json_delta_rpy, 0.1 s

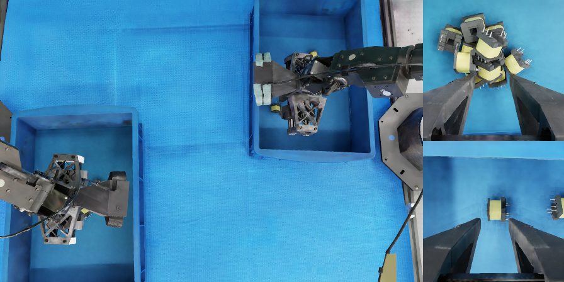R 73 -167 43, 0 26 -97, 100 0 0, 24. L -122 235 44, 0 0 -100, -100 3 0, 30. Camera -163 9 802, 21 -4 -98, 0 -100 4

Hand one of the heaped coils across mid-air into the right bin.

{"right": {"position": {"x": 0.0, "y": 0.1, "z": 2.1}, "grip": 0.40}, "left": {"position": {"x": 0.2, "y": -2.3, "z": -0.4}, "grip": 0.50}}
